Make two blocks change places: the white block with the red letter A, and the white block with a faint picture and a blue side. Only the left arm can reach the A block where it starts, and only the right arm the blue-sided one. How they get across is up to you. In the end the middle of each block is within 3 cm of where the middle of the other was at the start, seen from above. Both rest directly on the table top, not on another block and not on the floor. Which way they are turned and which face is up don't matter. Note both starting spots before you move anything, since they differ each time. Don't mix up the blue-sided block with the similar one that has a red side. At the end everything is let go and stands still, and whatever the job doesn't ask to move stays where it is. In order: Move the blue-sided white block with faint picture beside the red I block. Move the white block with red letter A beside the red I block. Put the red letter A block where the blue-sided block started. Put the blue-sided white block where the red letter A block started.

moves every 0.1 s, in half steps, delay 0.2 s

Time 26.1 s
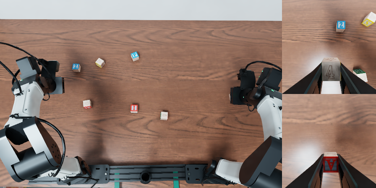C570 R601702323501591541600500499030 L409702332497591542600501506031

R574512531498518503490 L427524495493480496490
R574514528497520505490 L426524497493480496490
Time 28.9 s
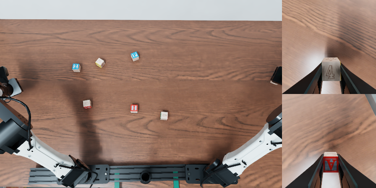C570 R655713346519589542591500459030 L358716332478589540589501546031

R490560478489506507490 L511556481489494491490
R490558478489506507490 L509556480488494493490
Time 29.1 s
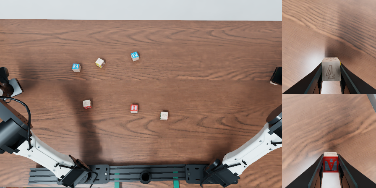C570 R655713346519589542591500459030 L358716332479589540589501546031

R491550479489504507490 L508548482490494494490
R495528488494502503490 L504528489495496497490
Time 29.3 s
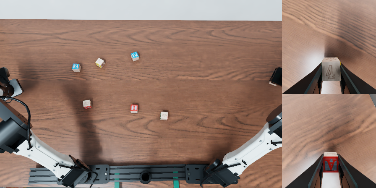C570 R654717344518590539591501458030 L359720331480591537588500547031

R499508495 L501508498
hold
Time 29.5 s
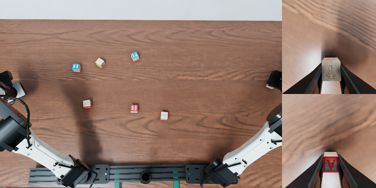C570 R653721343516592537590501457030 L359723329481592535587500548031

hold
R501494503
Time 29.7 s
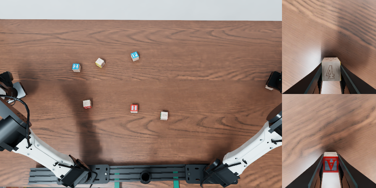C570 R653721342516592536590501457030 L359723329481592535587500549031

R501494503
R501494503
